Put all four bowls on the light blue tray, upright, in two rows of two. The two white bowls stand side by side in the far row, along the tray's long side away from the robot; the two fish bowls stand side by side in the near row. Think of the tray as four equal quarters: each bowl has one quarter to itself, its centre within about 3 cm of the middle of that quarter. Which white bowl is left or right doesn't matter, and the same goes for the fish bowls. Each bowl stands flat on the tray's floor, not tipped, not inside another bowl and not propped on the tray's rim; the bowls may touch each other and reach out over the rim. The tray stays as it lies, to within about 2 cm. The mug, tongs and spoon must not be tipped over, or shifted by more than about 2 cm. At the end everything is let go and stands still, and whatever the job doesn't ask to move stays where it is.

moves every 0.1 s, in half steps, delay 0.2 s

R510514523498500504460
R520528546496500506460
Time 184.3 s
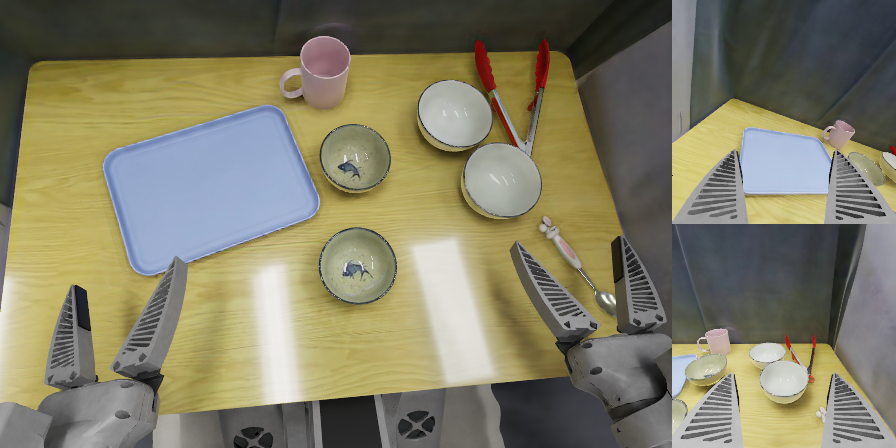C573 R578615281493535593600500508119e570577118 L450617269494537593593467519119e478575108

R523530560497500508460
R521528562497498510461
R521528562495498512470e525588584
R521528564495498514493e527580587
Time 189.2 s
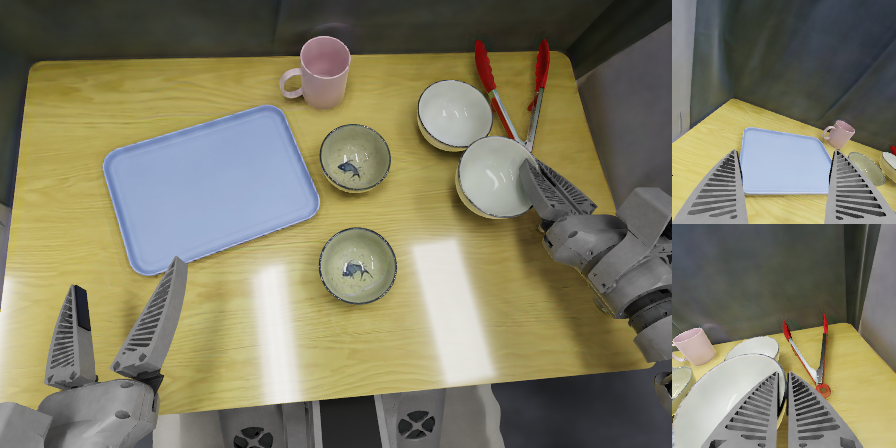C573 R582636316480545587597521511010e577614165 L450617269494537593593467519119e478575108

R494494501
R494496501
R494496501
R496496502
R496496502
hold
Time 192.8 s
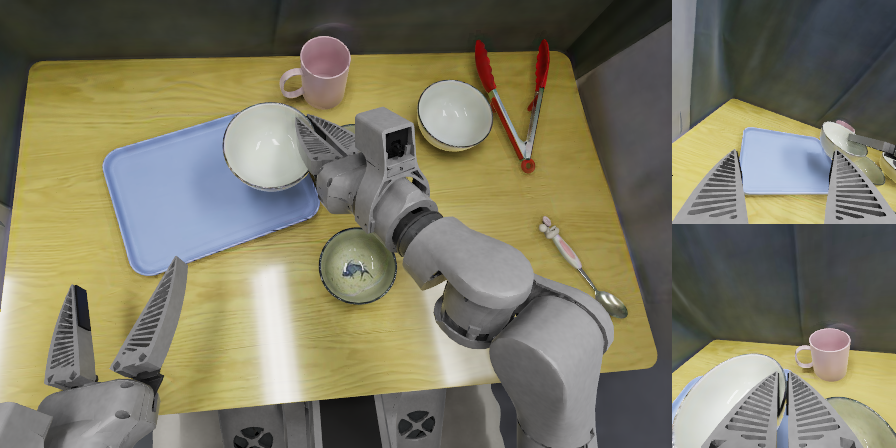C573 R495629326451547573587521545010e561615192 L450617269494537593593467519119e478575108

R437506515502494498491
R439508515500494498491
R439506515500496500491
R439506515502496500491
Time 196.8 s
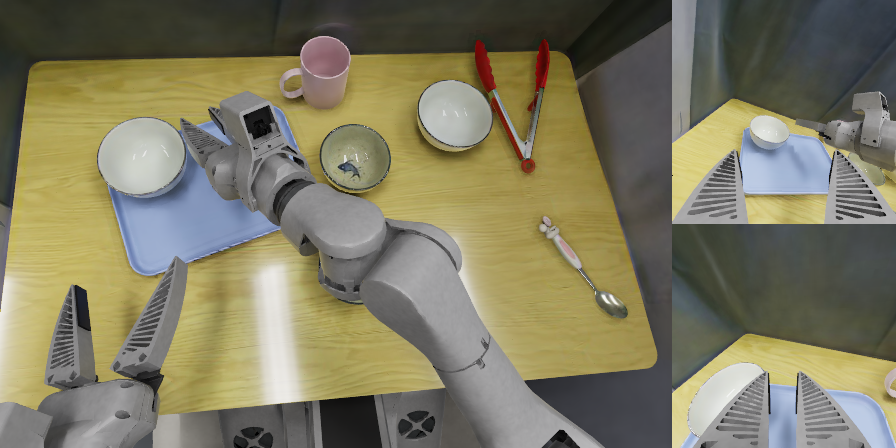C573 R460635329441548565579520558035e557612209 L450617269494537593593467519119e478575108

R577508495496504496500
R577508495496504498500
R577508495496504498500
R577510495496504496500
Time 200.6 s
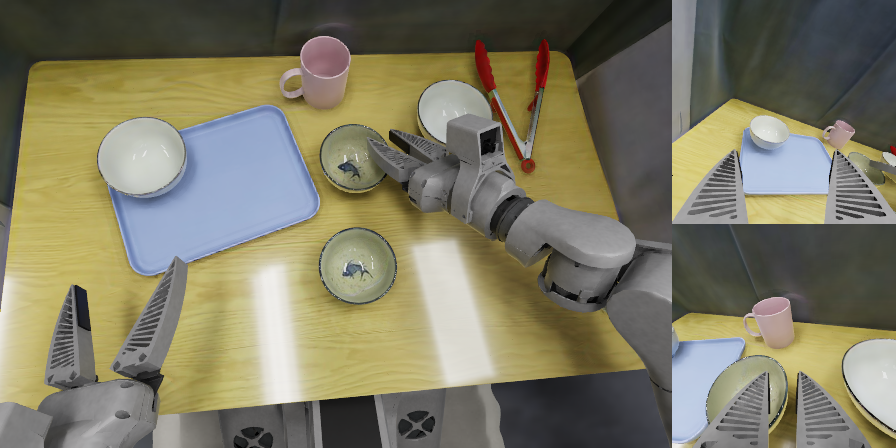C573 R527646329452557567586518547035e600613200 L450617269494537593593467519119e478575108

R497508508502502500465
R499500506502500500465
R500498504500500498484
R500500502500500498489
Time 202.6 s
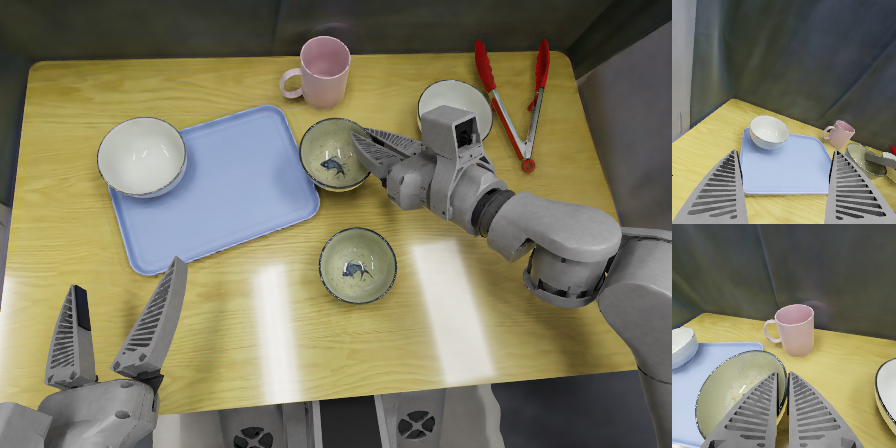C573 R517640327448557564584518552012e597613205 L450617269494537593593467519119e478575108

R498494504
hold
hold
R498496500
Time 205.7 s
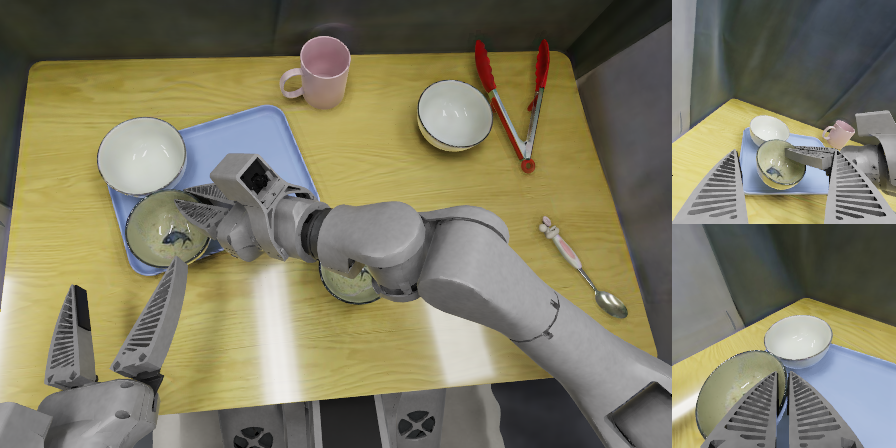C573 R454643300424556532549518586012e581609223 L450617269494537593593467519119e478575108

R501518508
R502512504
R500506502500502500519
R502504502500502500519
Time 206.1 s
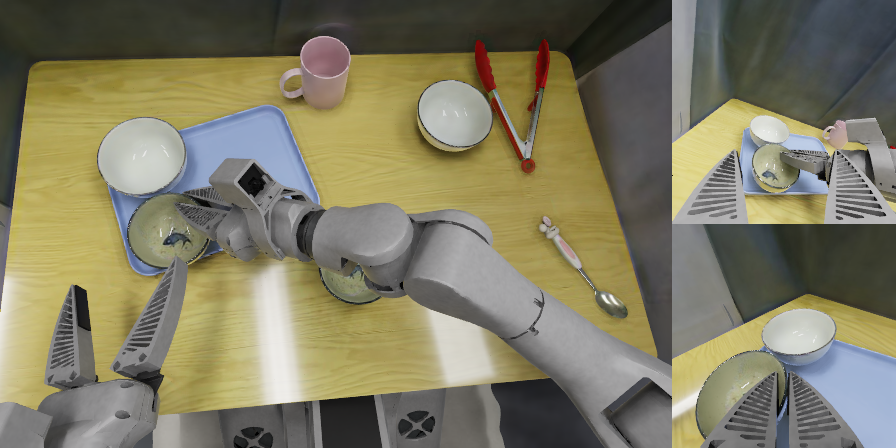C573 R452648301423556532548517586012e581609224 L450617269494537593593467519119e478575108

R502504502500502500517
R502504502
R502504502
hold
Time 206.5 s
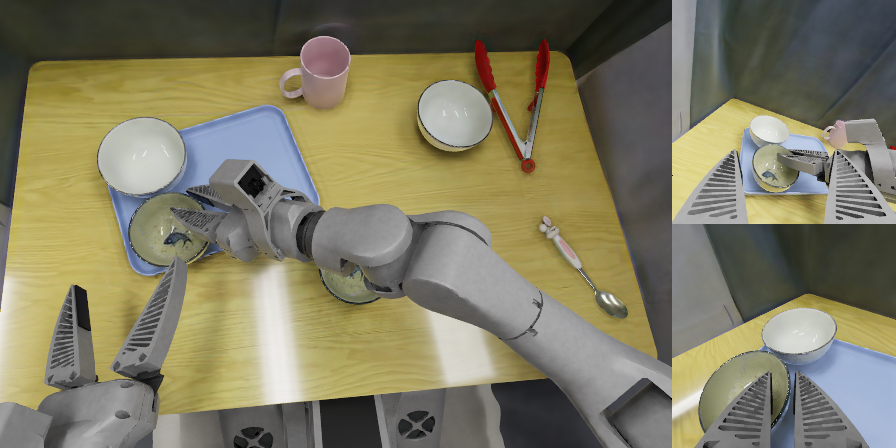C573 R452648301423556532548517586029e581609223 L450617269494537593593467519119e478575108

R502500504
R508486503
R512472501
R521454494
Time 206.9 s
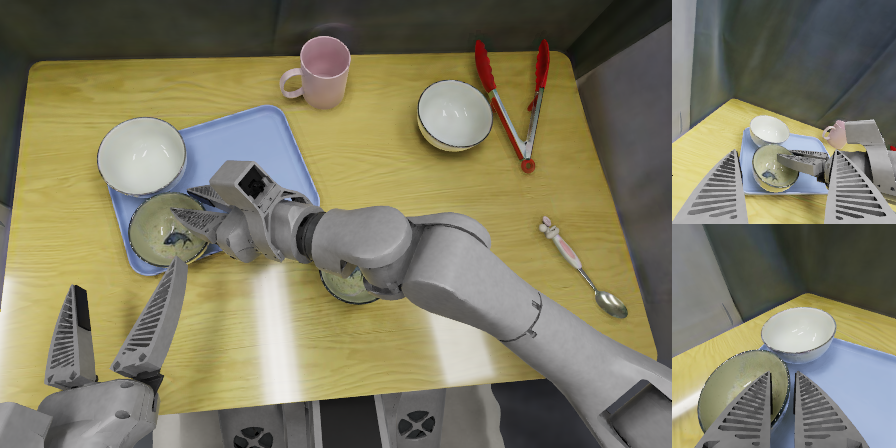C573 R453648301423555532549517586029e581609223 L450617269494537593593467519119e478575108

R527442490
R517466491
R505494490
R501502492
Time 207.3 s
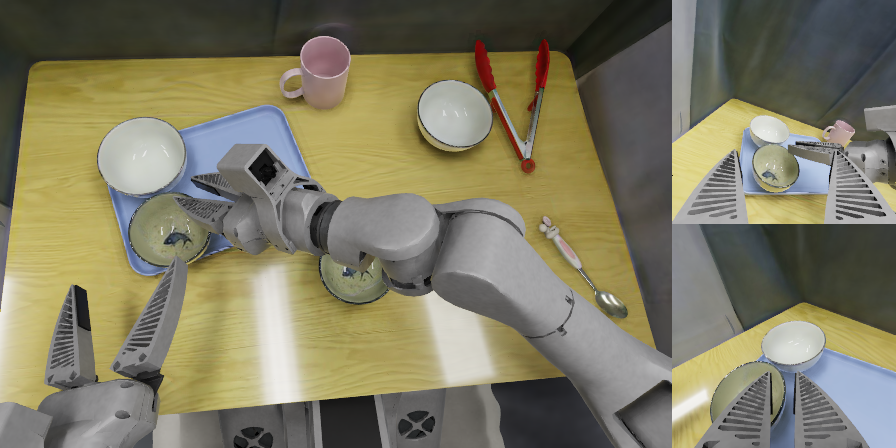C573 R457638302423555533549517585029e583609224 L450617269494537593593467519119e478575108

R501502492
R501502494
R501502494
R500502496
hold
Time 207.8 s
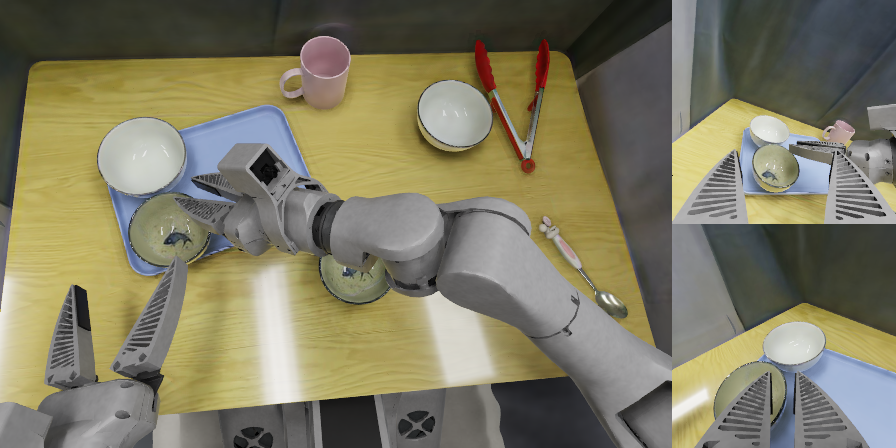C573 R457638301423555533549517586029e583609224 L450617269494537593593467519119e478575108

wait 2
R527496490500506500507
R554490485500512500507
R566498476500516498500
R567504472498520498500
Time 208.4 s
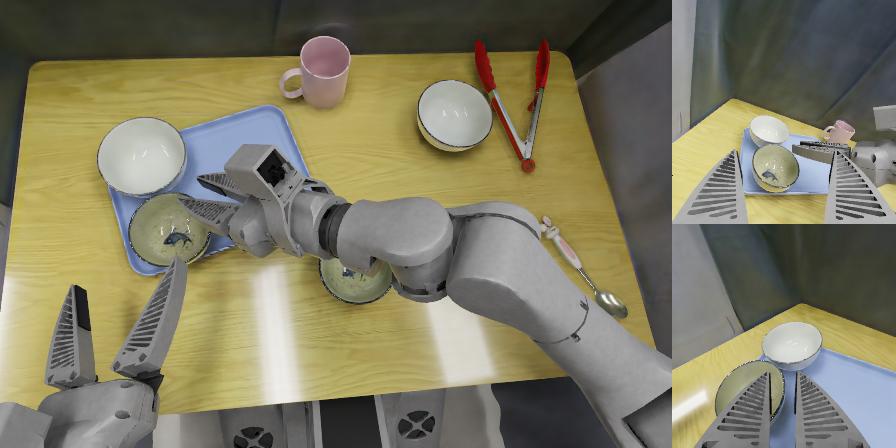C573 R460636301424555535551517584033e585610222 L450617269494537593593467519119e478575108

R565508469498522500500
R565510467498522500500e527518422
R565510467496524500500
R567506474498528502500
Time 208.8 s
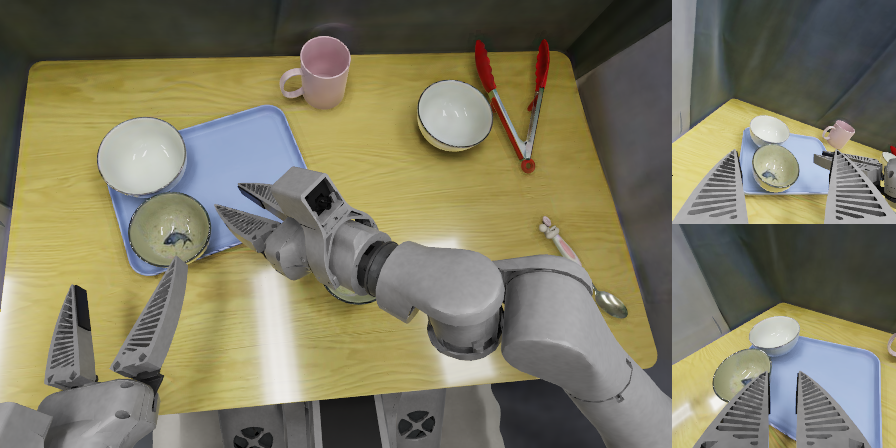C573 R474635297431555546563516576035e589614209 L450617269494537593593467519119e478575108

R563506471498528502500
R565506471498530502500
R566502476498532500500
R566502476498532500500e501496414
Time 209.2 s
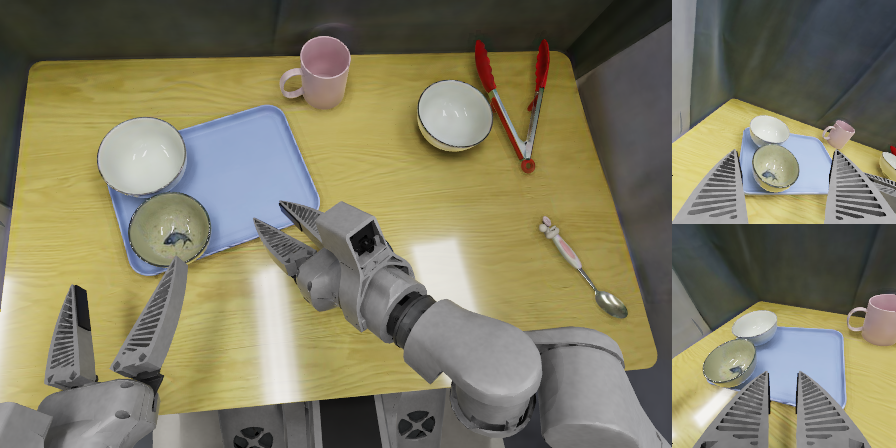C573 R488636293441556558577517562035e592616192 L450617269494537593593467519119e478575108

R568500480500532502500e500492412
R568502480500530502500
R567504474498530502500
R570500478498530500500e476480408
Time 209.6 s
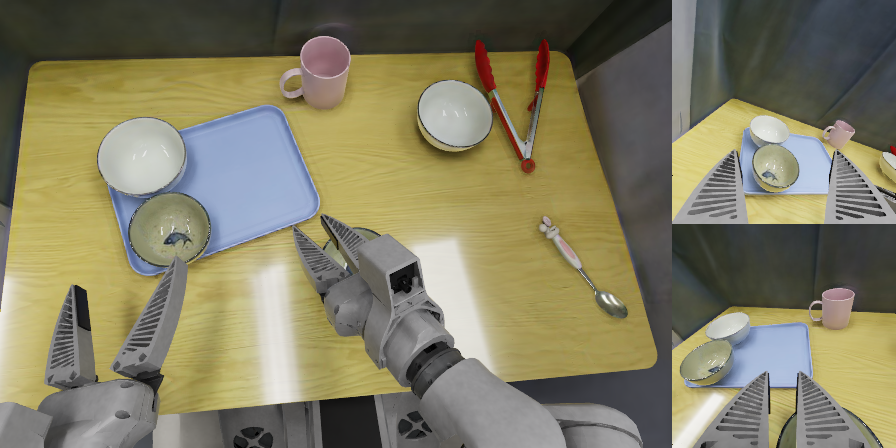C573 R502636289455556570588517544035e592615175 L450617269494537593593467519119e478575108

R566500476498528500500e470476405
R567502474498528502500
R562504477498524502500
R550506478498518502500e486468433
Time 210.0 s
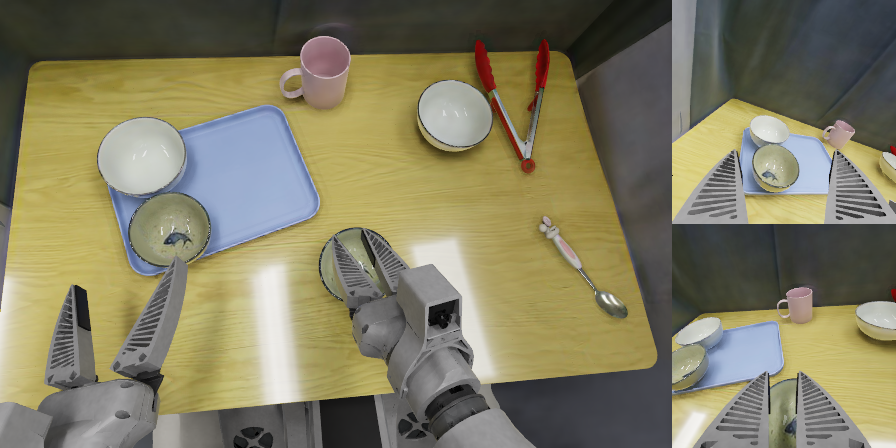C573 R516635285470556577595517525035e589611158 L450617269494537593593467519119e478575108

R544506484500514500500e477470438
R525504488498508500500
R521506492500506500500
R522506496500506500500
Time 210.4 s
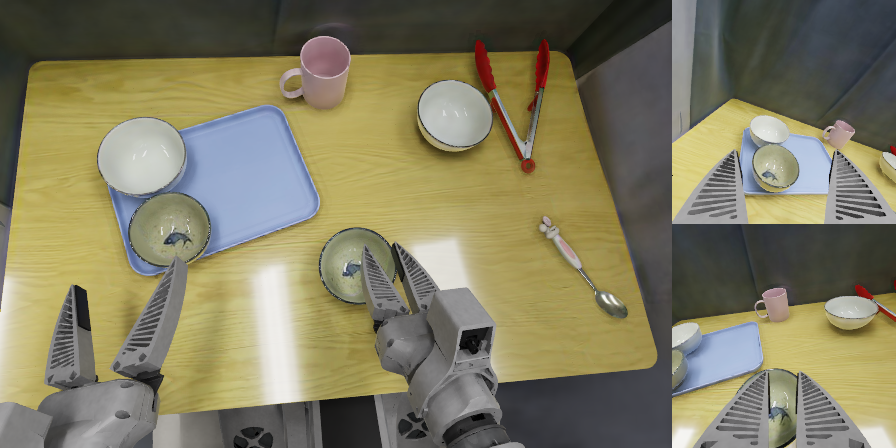C573 R525636281478557580597517514035e587606146 L450617269494537593593467519119e478575108

R525508494500506500500e487482469
R518506496e481482468
R514504495500506500500
R516502497
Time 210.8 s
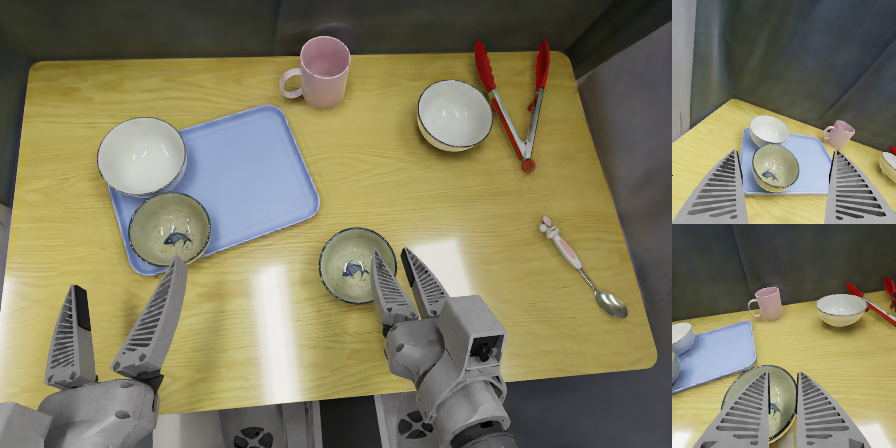C573 R528637280480557580598518512035e587603142 L450617269494537593593467519119e478575108

R512502497
R514504497500504500500
R514502499e489490485
R512500501e487492487
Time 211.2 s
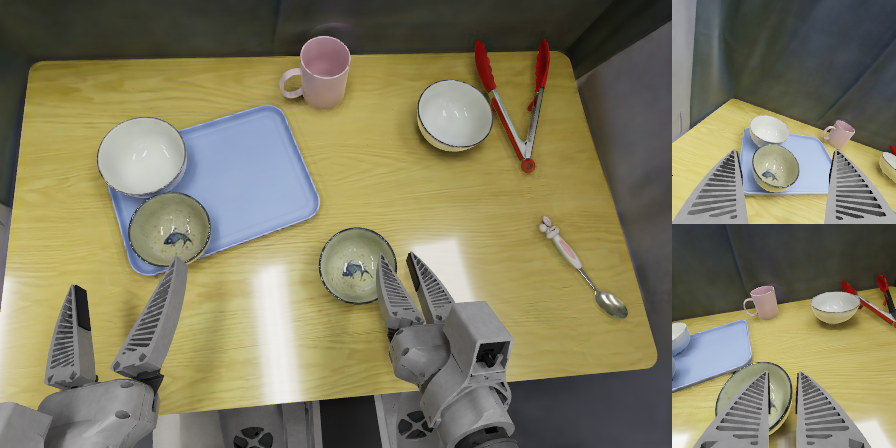C573 R530638279482557580598518509035e586601139 L450617269494537593593467519119e478575108

R506500501
R506500503
R506500503
R504500502
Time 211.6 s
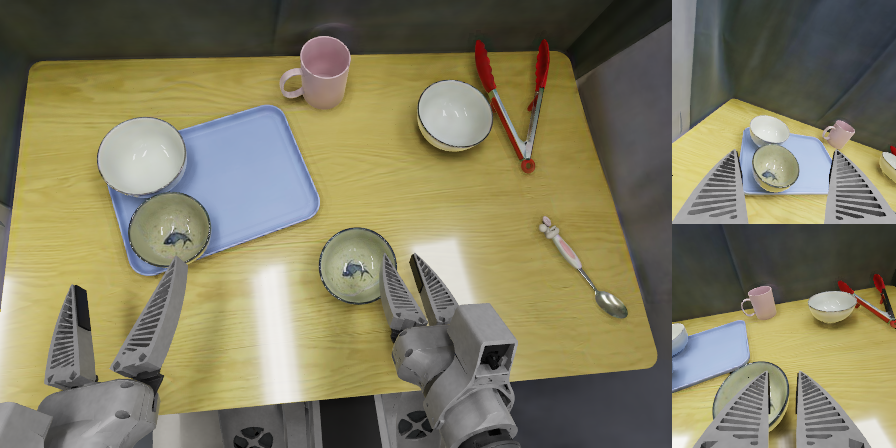C573 R531638279483557581598518508035e585600137 L450617269494537593593467519119e478575108

hold
hold
hold
hold
hold
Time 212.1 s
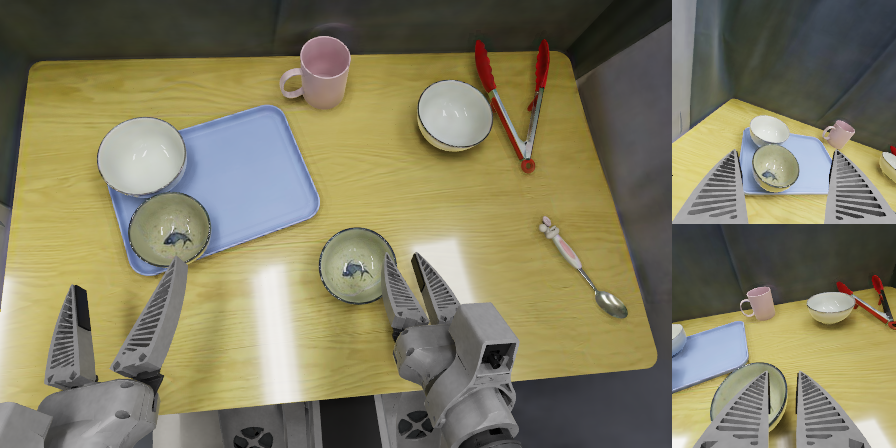C573 R532638279483557581598518508035e585600137 L450617269494537593593467519119e478575108

R496520506
R491540513
R490544519
R490538521
R492526517
R495518514
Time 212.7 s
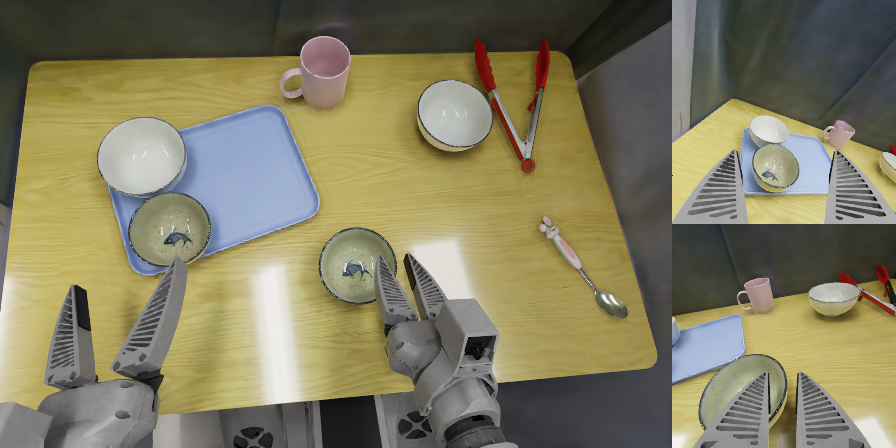C573 R531646281483557580598518508035e584601139 L450617269494537593593467519119e478575108

R495506510502500500465
R497498506502500500465
R498496504502500500484
R498498504500500500488
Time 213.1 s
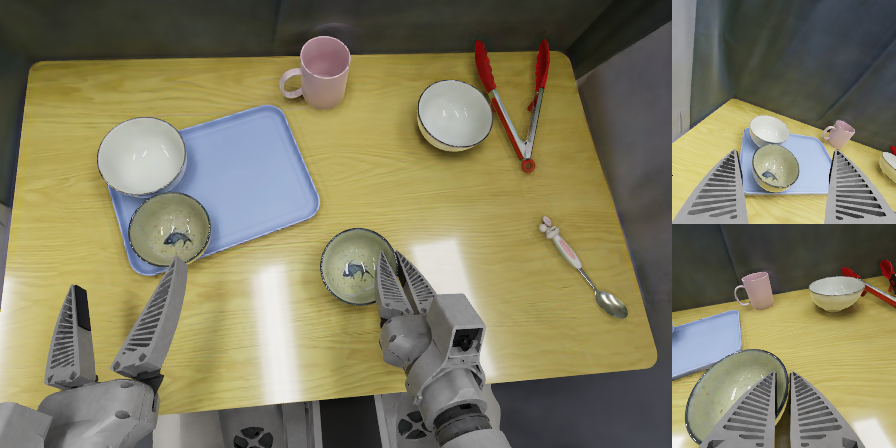C573 R530650282484557580598517508014e584602140 L450617269494537593593467519119e478575108

R498498502500500500488
R498498502500500500489
R498482504
R496466506
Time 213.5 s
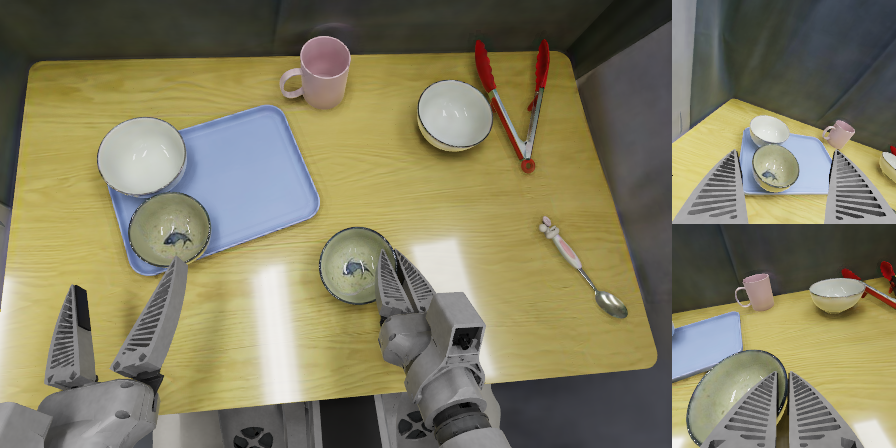C573 R530650283484557581598517508012e584602141 L450617269494537593593467519119e478575108

R481454514500496502490
R470450522502492502490
R474460524502494502490
R480476518e474514522
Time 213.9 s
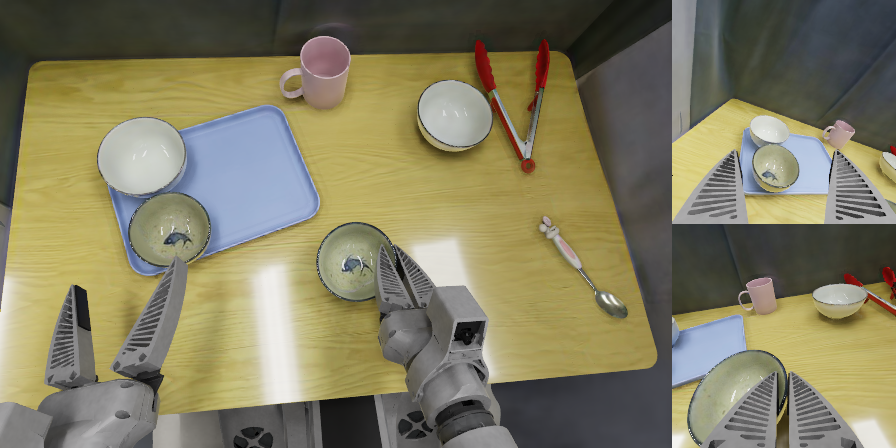C573 R528644284483557580598516510012e581604143 L450617269494537593593467519119e478575108

R483486515
R487488513502498502490
R493490511
R493492509
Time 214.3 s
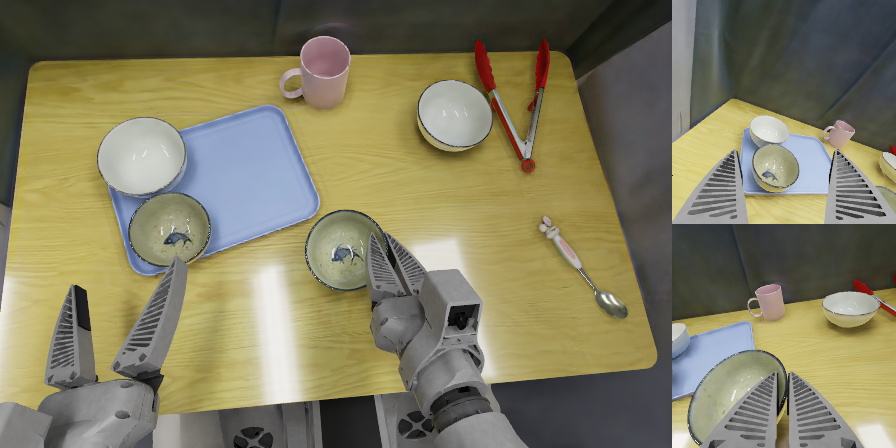C573 R524640287480557580598517512012e577607147 L450617269494537593593467519119e478575108

R491492509500498500490
R491492509
R491494507
R494496503
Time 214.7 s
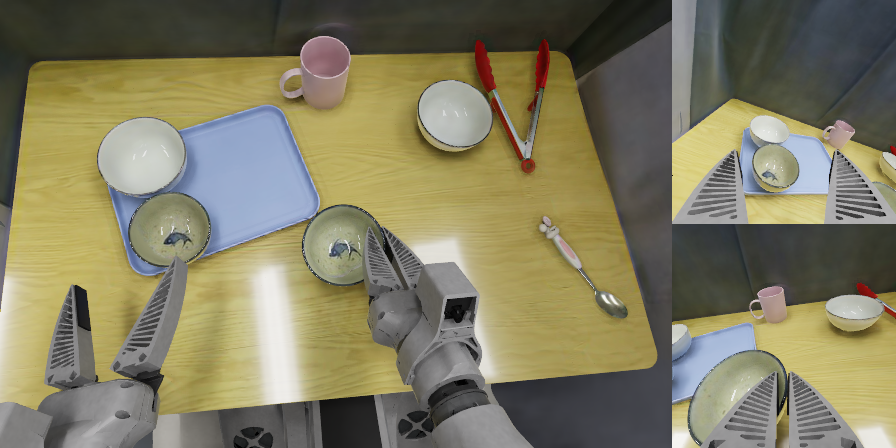C573 R523640289480557580598517513012e576608149 L450617269494537593593467519119e478575108

R494498499
R496496500
R496496500
R496496500
R496496500
hold
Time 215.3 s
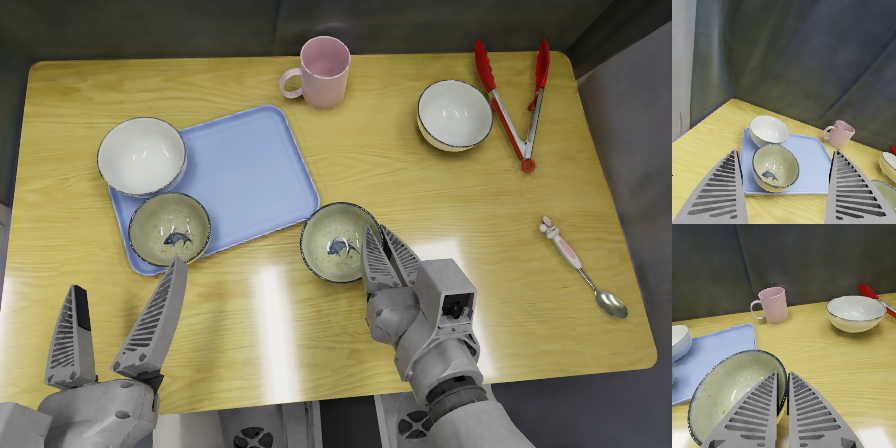C573 R523639289480557580598517513012e575608150 L450617269494537593593467519119e478575108

hold
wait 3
R478496518498494500490
R457494536498488500490
R454492550498488500490
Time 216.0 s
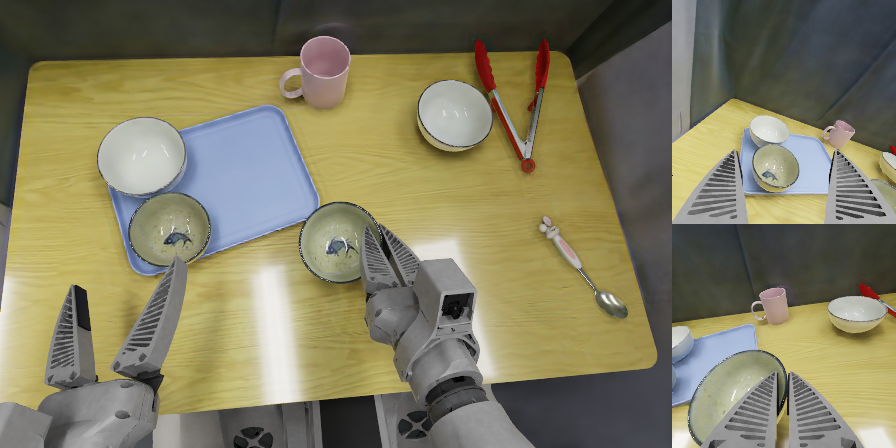C573 R521639290478557579597517514012e574609152 L450617269494537593593467519119e478575108

R451494552498488500490
R449498552498490500490
R450502550498490500490
R448504550498488500490
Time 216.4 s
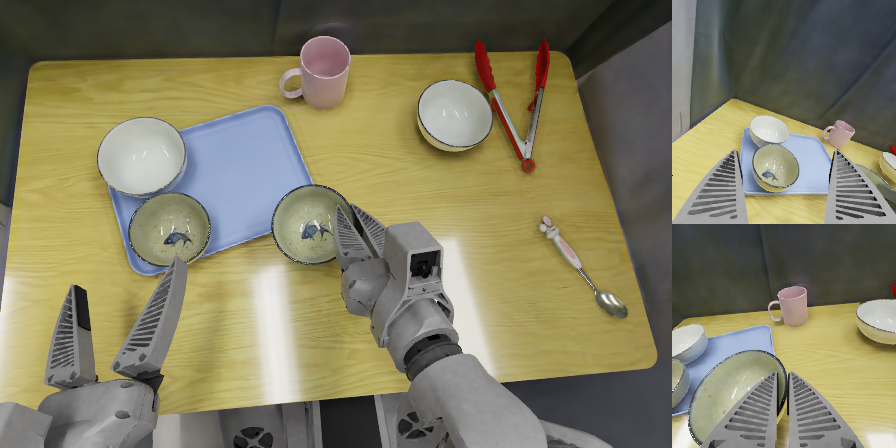C573 R511638297472559576596518522012e567613165 L450617269494537593593467519119e478575108

R450506550496488500490
R454512548498490500490
R454518546500492502490e509508563
R469530533e526510542
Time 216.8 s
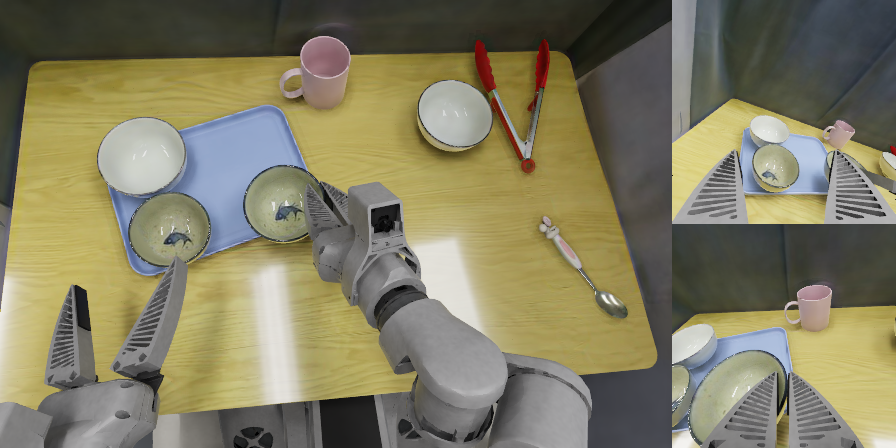C573 R500640306466561572594518530012e561615178 L450617269494537593593467519119e478575108

R490538523502498498490
R499538510
R503532506
R508520505
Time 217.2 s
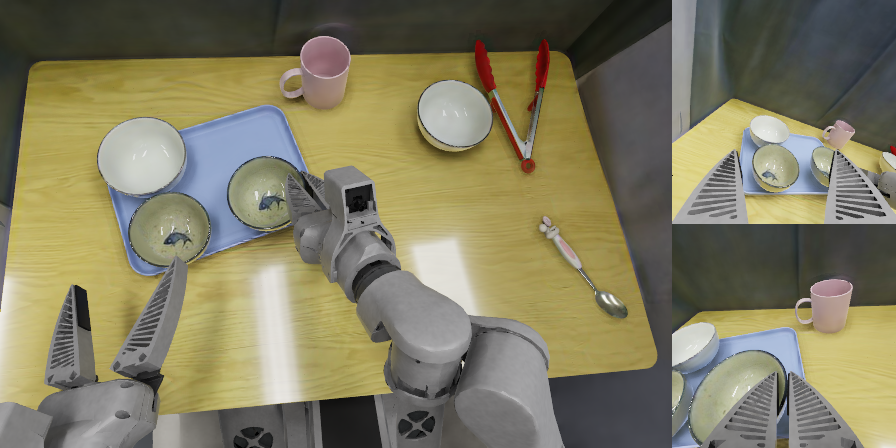C573 R494646311462560570592519533012e564616185 L450617269494537593593467519119e478575108

R508514503
R506510503500500500519
R506508501500500498519
R508506501500500498517
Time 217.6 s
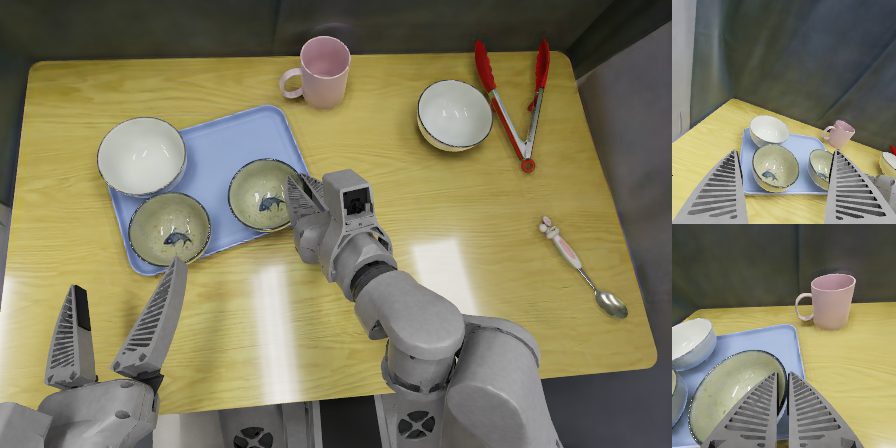C573 R494648312462560570592519534012e566617185 L450617269494537593593467519119e478575108

R508506501
R508506501
R506506503
R504504500
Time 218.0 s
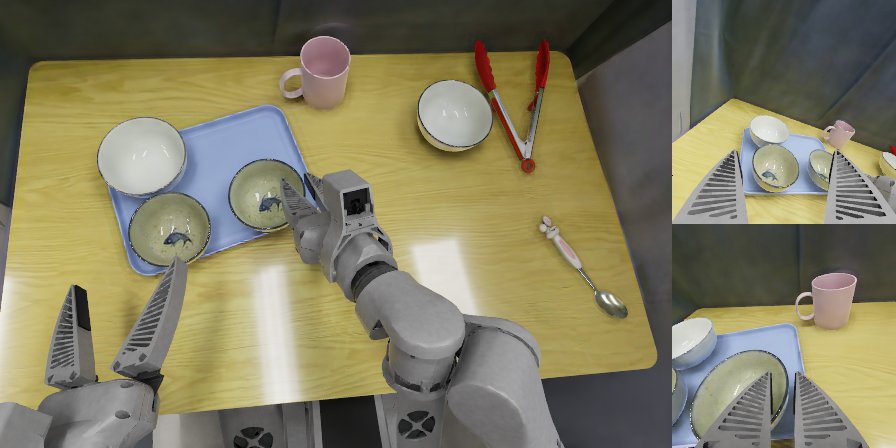C573 R494649312462560570592519534029e567617185 L450617269494537593593467519119e478575108

R508490497
R513474491
R513452483
R514438477
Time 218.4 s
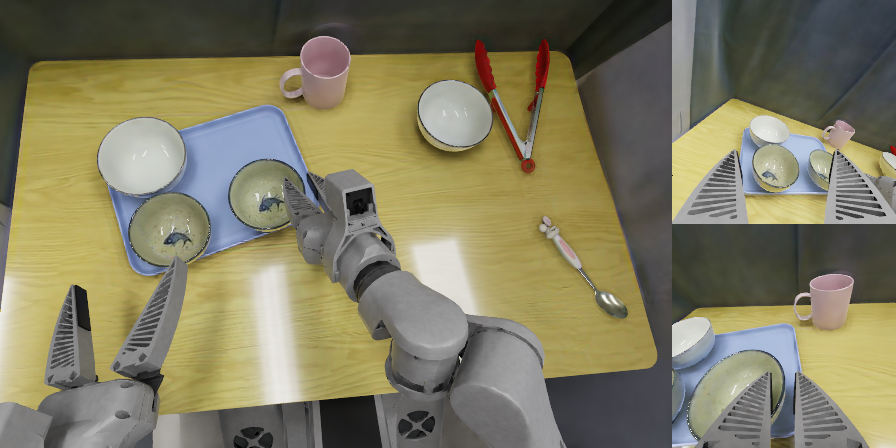C573 R496648312463560571592518534029e566617185 L450617269494537593593467519119e478575108

R505458484e492498505
R497486492e501500506
hold
R496494502
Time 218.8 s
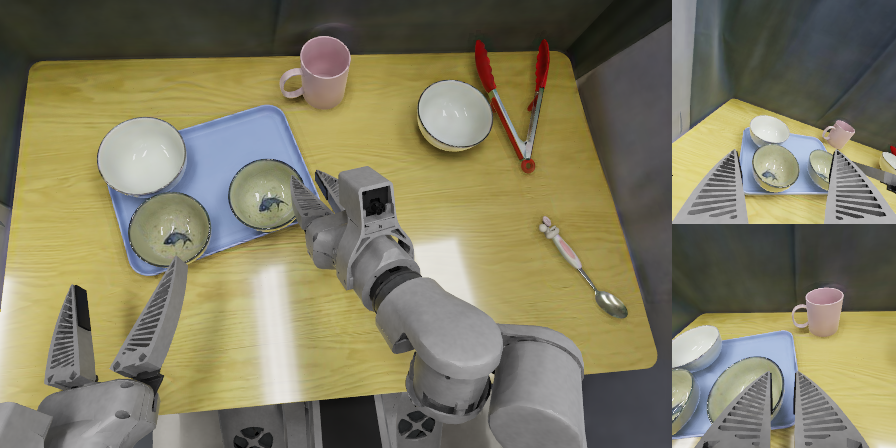C573 R498640308463561570592518534029e564616185 L450617269494537593593467519119e478575108

R494494501
R494494501
R496496500
hold
hold
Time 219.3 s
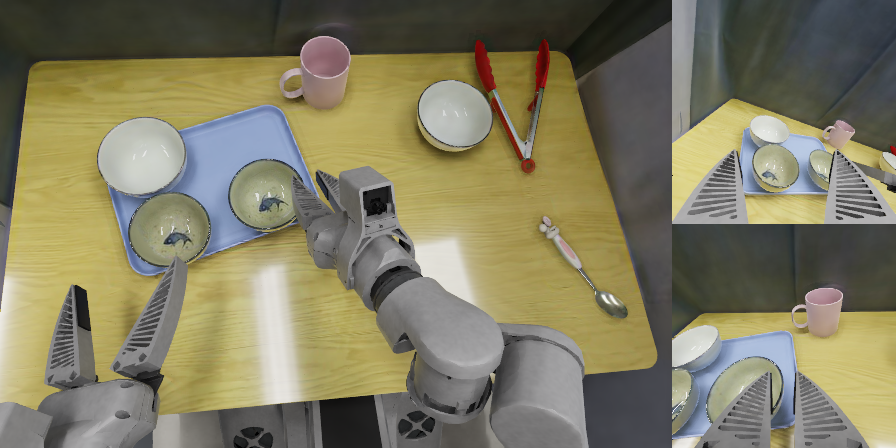C573 R498639309463560570592518534029e564616185 L450617269494537593593467519119e478575108

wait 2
R521492516500502496507
R542484530503504494507
R557486539505504490500
R559494539505504486500
R561498539505504484500
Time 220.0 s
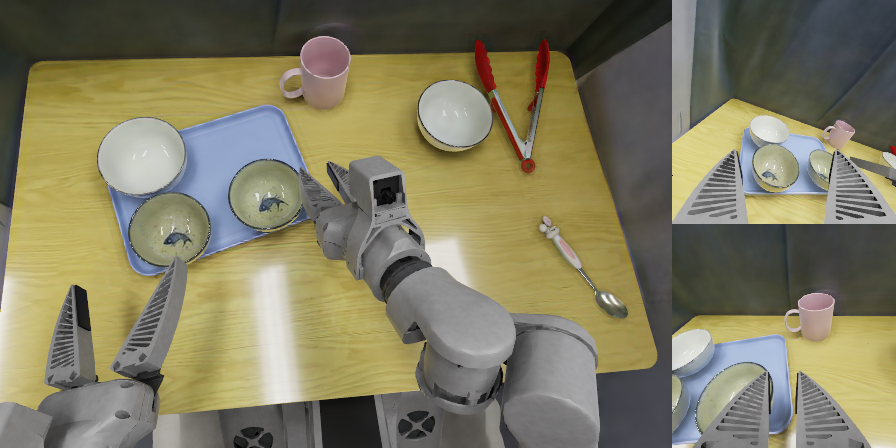C573 R503638312465561572593516532034e564616188 L450617269494537593593467519119e478575108

R563502542505506484500e533504533
R566506544508508483500e535502533
R566504544508508483500
R567502542508508481500
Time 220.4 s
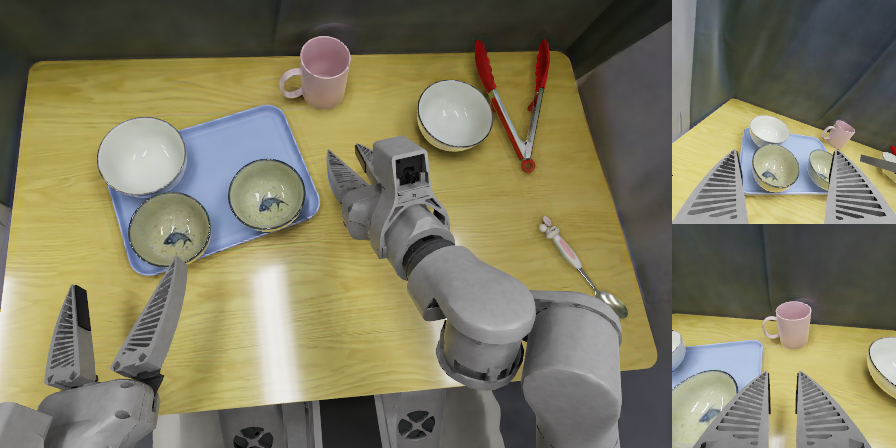C573 R513637319473561575595506530035e568617194 L450617269494537593593467519119e478575108

R567502542508506481500
R567504542506506480500
R565502542506506482500
R561502539505506484500
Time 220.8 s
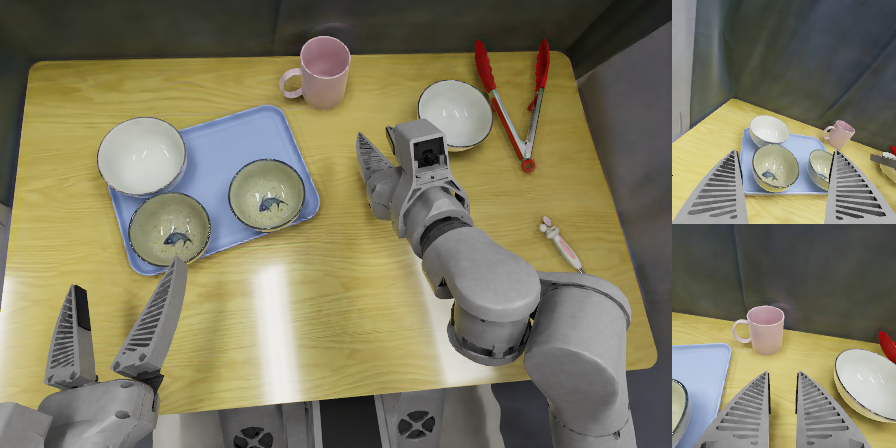C573 R525637327483560579596493526035e574617198 L450617269494537593593467519119e478575108

R555502535505506486500
R546500528505504490500
R529500517503502494500
R527500516
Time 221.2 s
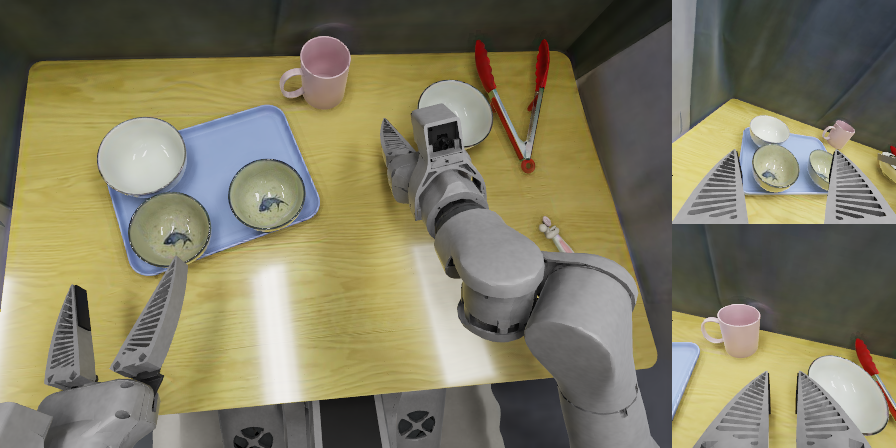C573 R534638334491558581596484523035e578616202 L450617269494537593593467519119e478575108

R529500517502504496500
R529500517502504496500
R525500514e519496512
R521500512500502496500e519496512
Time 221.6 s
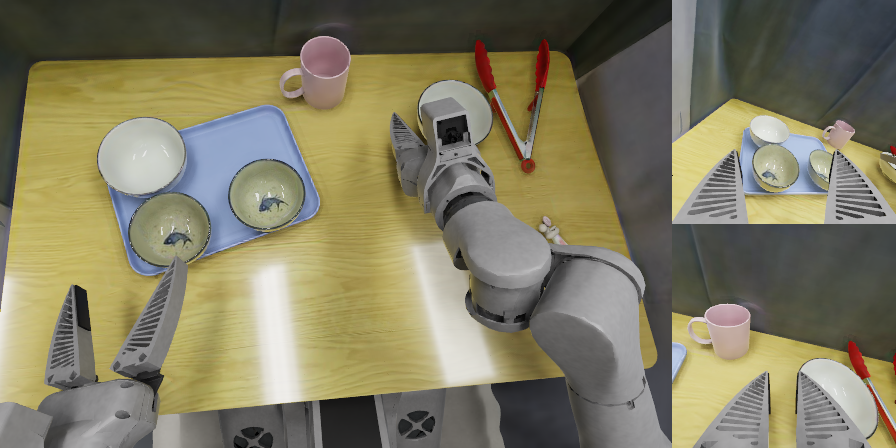C573 R538638336493558581596482522035e580616204 L450617269494537593593467519119e478575108

R519500510
R515500507
R513502507500500496500
R515502509
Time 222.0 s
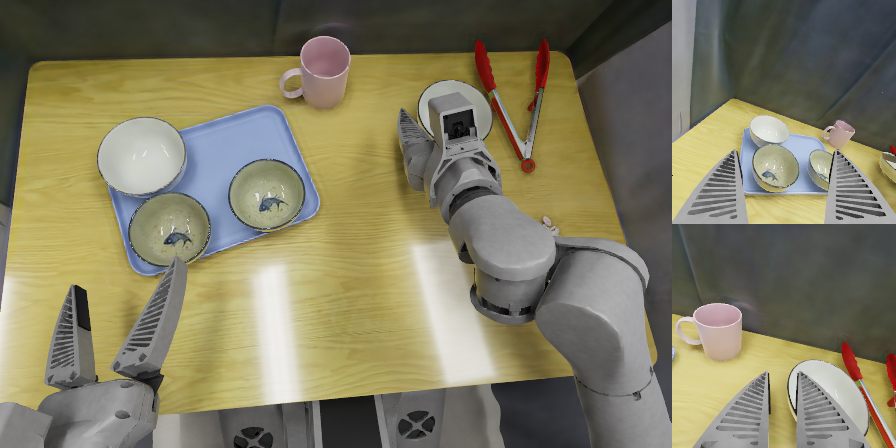C573 R541638338494557582596480520035e583615206 L450617269494537593593467519119e478575108

R511502507
R508500503
R506500503
R506500503
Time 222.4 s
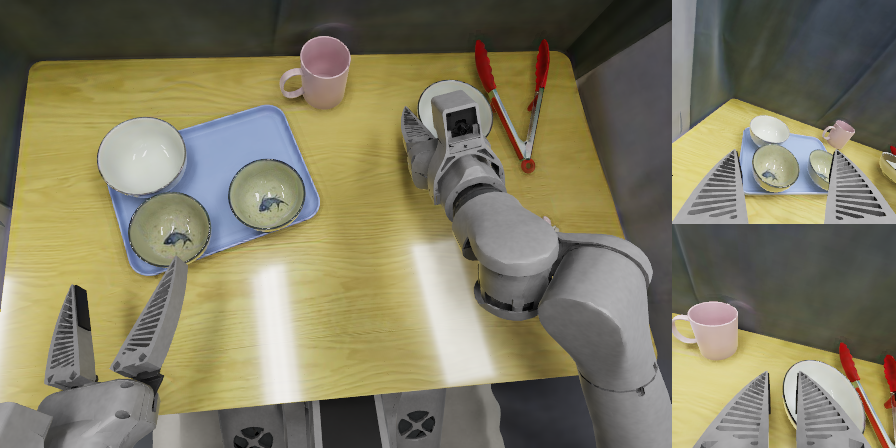C573 R542638339495557582595479521035e584615206 L450617269494537593593467519119e478575108

R506500503
R506500501
R506500501
R504500500
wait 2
R507520509
R510542519
R508550519
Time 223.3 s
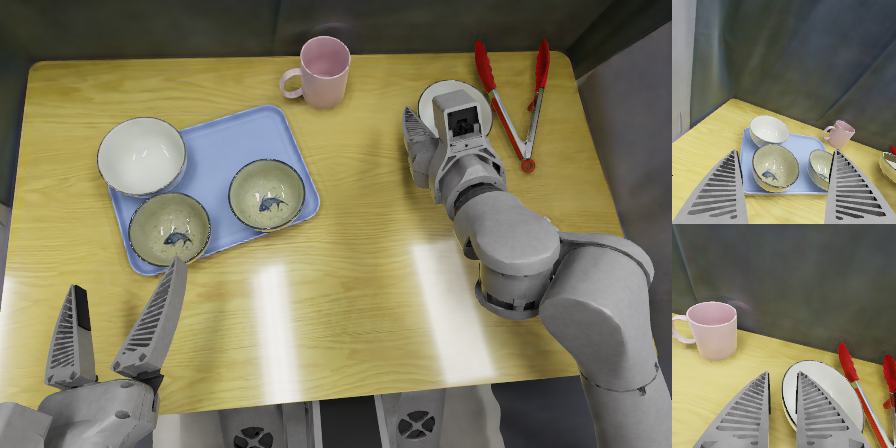C573 R543638340495557582596479520035e584615206 L450617269494537593593467519119e478575108

R507546517
R503534512
R501526510
R497512506502500500465
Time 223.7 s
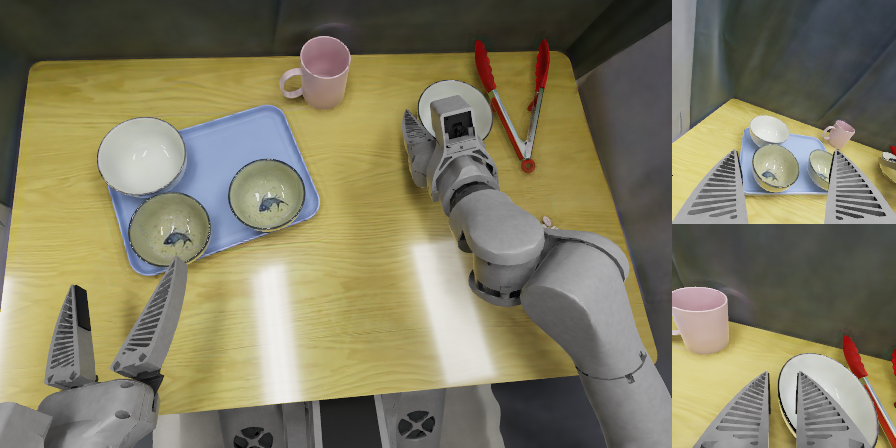C573 R545647343496557582596479520035e588615206 L450617269494537593593467519119e478575108

R498504502502500500465
R496502500500500500484
R496504498500500500489
R496504498500500500489
